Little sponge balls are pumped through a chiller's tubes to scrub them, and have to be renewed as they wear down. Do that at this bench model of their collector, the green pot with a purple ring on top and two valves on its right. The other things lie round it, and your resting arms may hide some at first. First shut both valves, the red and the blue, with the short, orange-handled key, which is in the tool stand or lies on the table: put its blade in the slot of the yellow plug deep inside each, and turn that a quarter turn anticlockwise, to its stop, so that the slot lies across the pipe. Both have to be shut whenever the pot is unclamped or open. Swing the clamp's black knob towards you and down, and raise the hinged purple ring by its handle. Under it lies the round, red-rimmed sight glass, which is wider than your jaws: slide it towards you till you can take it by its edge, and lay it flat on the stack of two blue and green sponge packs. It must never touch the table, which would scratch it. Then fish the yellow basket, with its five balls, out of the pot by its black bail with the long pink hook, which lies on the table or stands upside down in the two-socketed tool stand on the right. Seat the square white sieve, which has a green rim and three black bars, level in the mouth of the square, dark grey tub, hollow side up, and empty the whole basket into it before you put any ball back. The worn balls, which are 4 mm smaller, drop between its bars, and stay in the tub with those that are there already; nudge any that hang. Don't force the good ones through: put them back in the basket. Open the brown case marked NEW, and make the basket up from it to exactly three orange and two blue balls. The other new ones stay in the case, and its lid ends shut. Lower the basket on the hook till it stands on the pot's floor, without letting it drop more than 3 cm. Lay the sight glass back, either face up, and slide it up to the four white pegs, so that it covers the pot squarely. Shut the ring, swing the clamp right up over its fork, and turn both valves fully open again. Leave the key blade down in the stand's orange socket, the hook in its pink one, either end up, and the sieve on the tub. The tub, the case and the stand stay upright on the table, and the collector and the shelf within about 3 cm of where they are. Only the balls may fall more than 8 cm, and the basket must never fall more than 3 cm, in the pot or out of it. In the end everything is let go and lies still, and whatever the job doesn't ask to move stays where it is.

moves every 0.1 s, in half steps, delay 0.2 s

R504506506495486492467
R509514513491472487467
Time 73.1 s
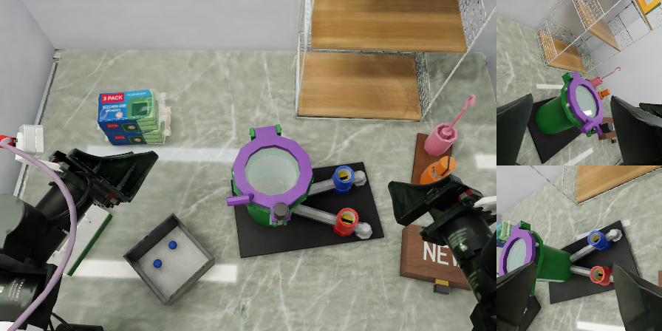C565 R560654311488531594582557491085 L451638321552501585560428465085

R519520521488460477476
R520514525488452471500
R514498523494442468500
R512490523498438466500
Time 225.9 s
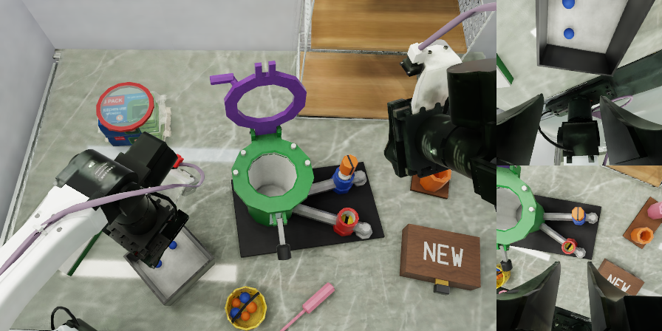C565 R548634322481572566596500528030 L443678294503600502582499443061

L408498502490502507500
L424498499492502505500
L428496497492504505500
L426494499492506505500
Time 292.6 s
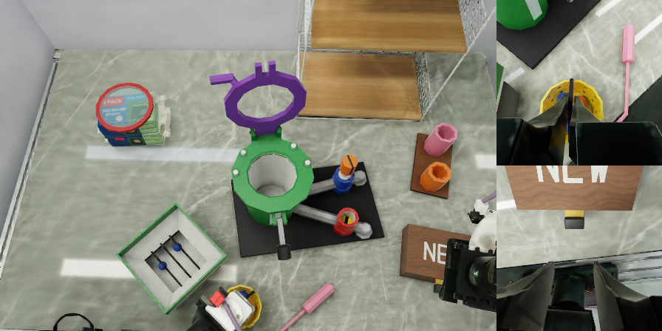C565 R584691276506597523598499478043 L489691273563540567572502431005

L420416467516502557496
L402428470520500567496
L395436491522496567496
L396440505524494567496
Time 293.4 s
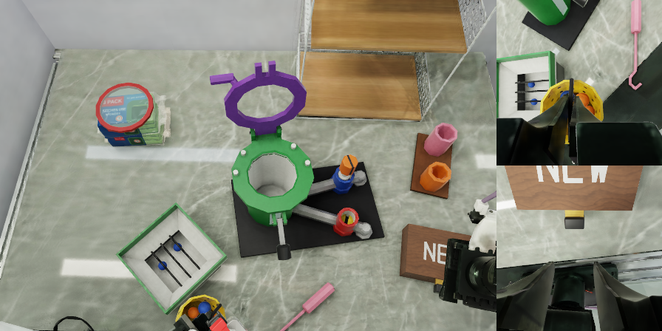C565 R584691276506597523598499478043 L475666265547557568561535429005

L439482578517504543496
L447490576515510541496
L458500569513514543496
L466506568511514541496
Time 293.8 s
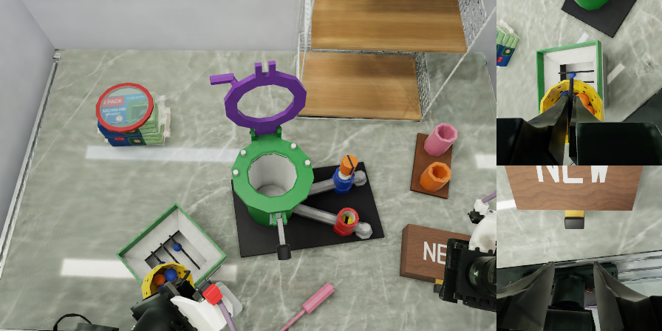C565 R584691276506597523598499478043 L465663277534558574557550434005

L483500545508514530496
L490498537508514526496
L492498531505512522496
L488498533505508520496
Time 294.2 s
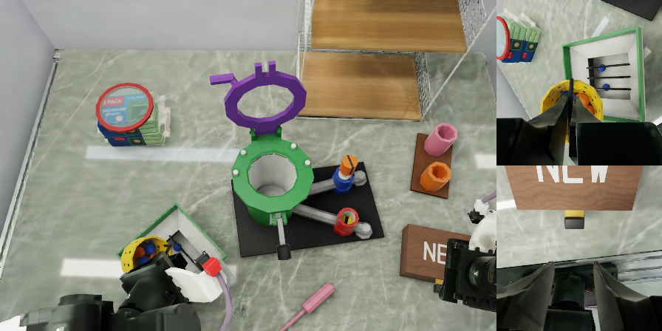C565 R584691276506597523598499478043 L458664287525560576547561436005

L486498531505506518496
L492496525505508514496
L495496520503508512496
L495496518503506510496
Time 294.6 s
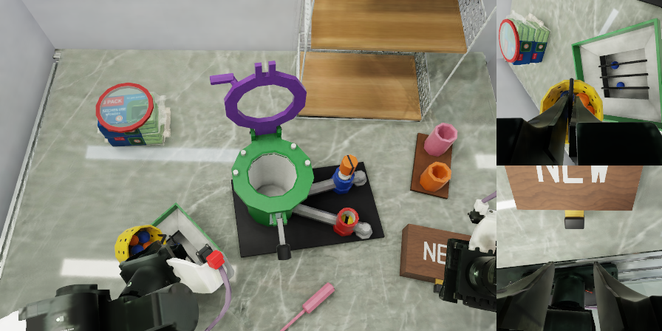C565 R584691276506597523598499478043 L456664292521561577540566436005

L495496518503504510496
L495498518503504510496
L497498516503504508496
L501498510502504506496
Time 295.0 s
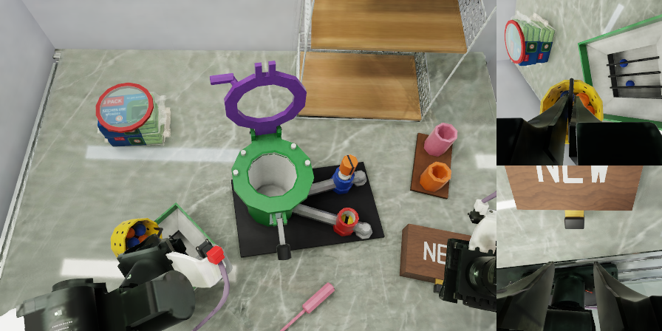C565 R584691276506597523598499478043 L454664294519561577535569437005

L502496506
L504496502
L504496502
L504496502
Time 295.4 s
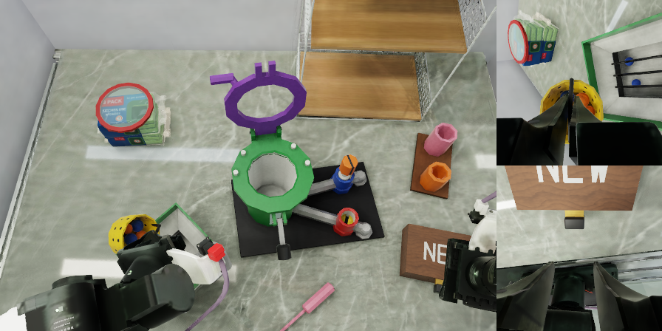C565 R584691276506597523598499478043 L454665296518561577533570437005

L504496502
L502498502
hold
hold
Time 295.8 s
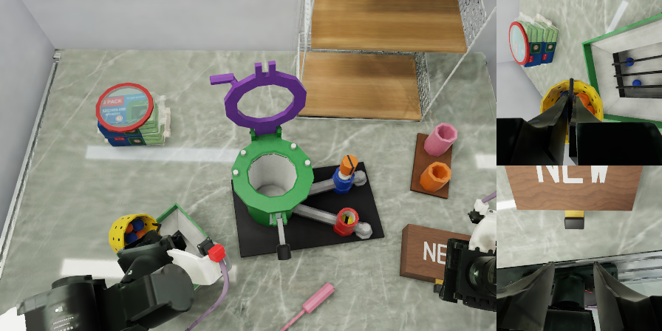C565 R584691276506597523598499478043 L454664296519561577532571437005

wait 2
L498502502507496514496
L496504502512494529496
L502510502517496541496
L502510498519496547496
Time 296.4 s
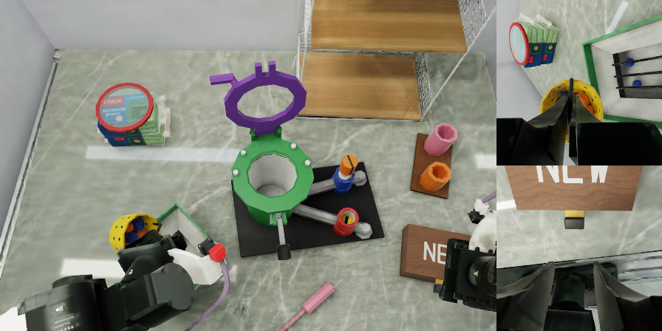C565 R584691276506597523598499478043 L454665296518561577531571437005

L502510498521496547496
L498504498523496545496
L496502500525496544496
L498502500525496546496
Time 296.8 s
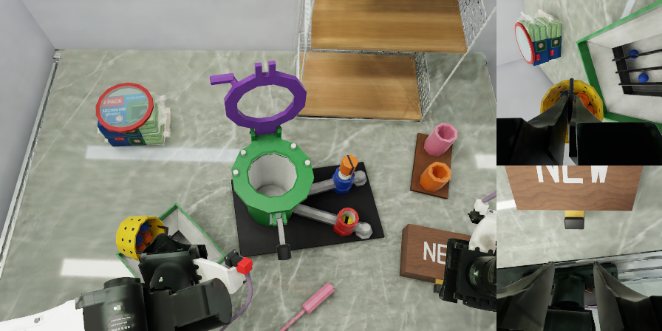C565 R584691276506597523598499478043 L457670296505560580513579440005

L496500500525498548496
L496500500525498550496
L498490500525500548496
L500482500525500548496
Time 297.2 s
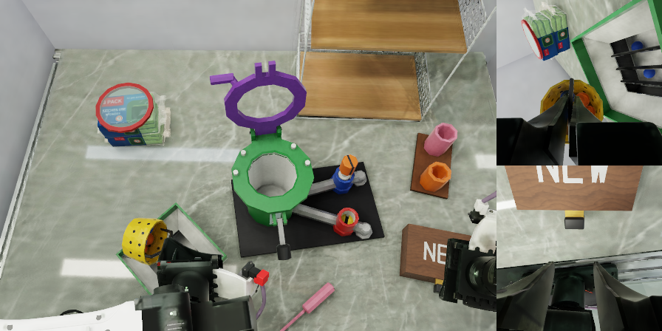C565 R584691276506597523598499478043 L459676295492555583495583444005

L504478500527502546496
L504474500527504548496
L502476500525504544496
L502474500523504539496
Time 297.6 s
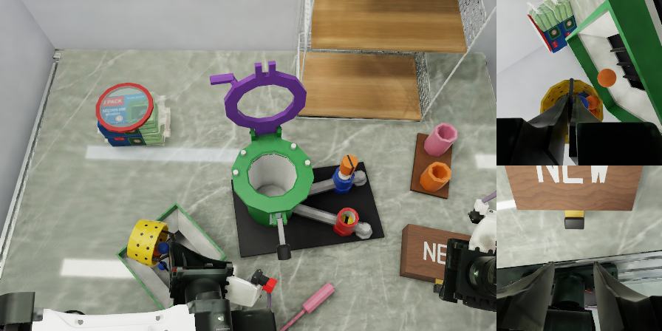C565 R584691276506597523598499478043 L460680295479546586475583449005

L504474500520506535496
L506470500518506527496
L506470500516508523496
L506470500515508521496
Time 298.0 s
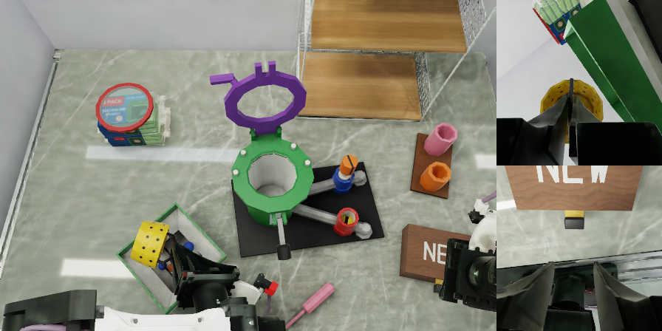C565 R584691276506597523598499478043 L460682295472540587466581452005

L506470500513508517496
L506470500513508517496
L504468500511508515496
L504464500511508513496
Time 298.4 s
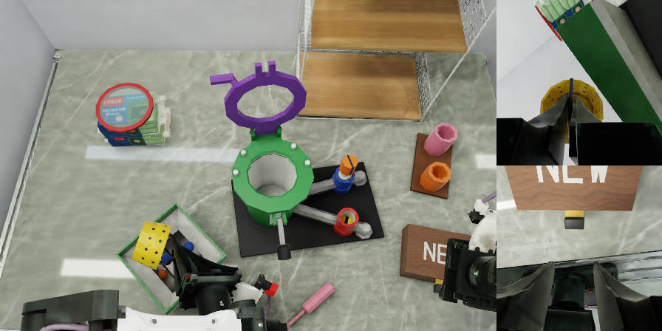C565 R584691276506597523598499478043 L460683294470537588463580454005

L504466500511510513496
L506466502511510515496
L504470502509508513496
L500476502505506514496
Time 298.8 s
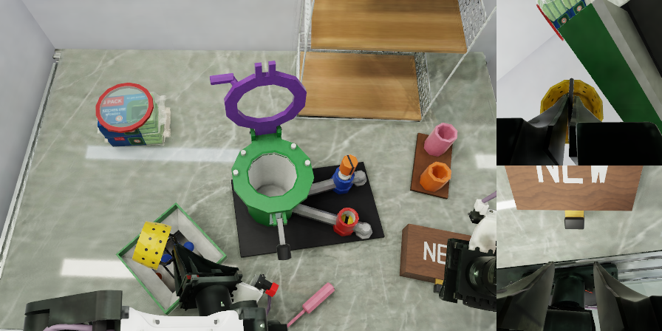C565 R584691276506597523598499478043 L461682294471535589462581456005

L494484500503502512496
L494490500501500508496
L494496498
hold
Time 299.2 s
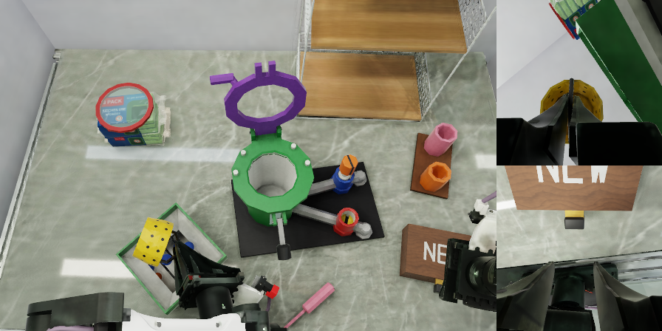C565 R584691276506597523598499478043 L461679295472531591457581460005

hold
hold
L500504500
L500504500
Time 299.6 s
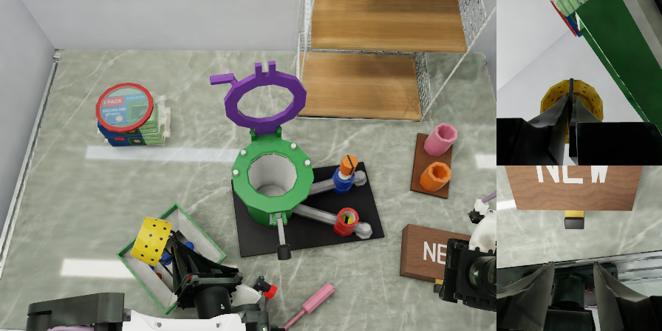C565 R584691276506597523598499478043 L461678295472530591456580460005

hold
hold
hold
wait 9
L496492500495500488496
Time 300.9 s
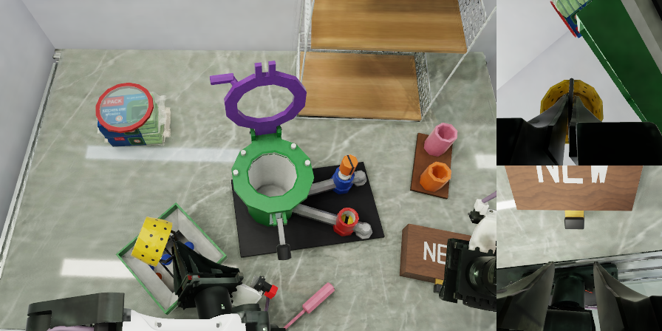C565 R584691276506597523598499478043 L461678295472530591456581460005

L494484500490500475496
L490476501487500459496
L486468503485500447496
L482470503483502447496
L480478505483502451496
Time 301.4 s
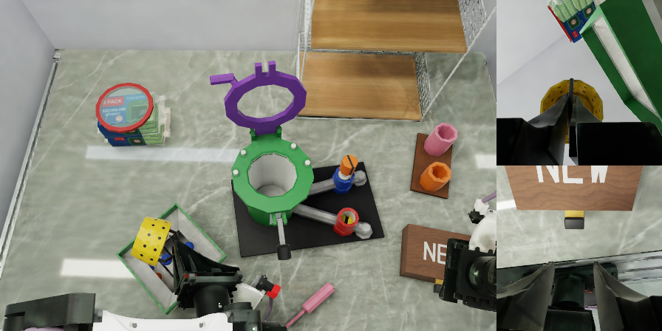C565 R584691276506597523598499478043 L461676294477537590467584457005

L488480497481502453496
L499482488481502453496
L515484477481502451496
L526482468481502447496
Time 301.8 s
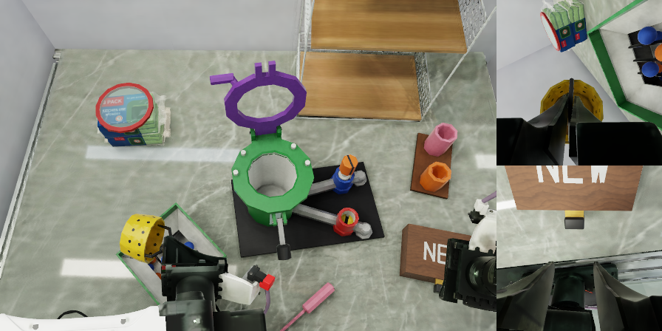C565 R584691276506597523598499478043 L459670294489549587491586450005

L536476464480502443496
L539474457480502437496
L539474455480500437496
L537474455480500437496
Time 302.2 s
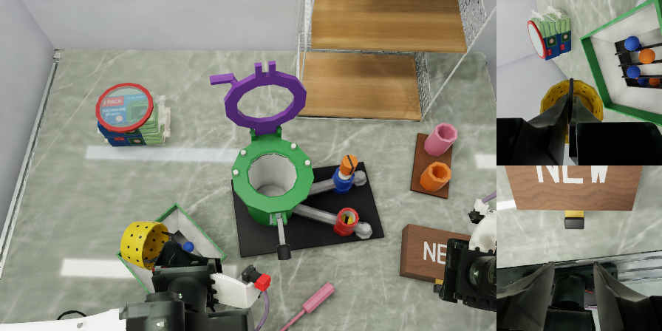C565 R584691276506597523598499478043 L461667291502558582508581443005

L539472455480500437496
L541472455480500435496
L543470455478498433496
L547468455477498431496
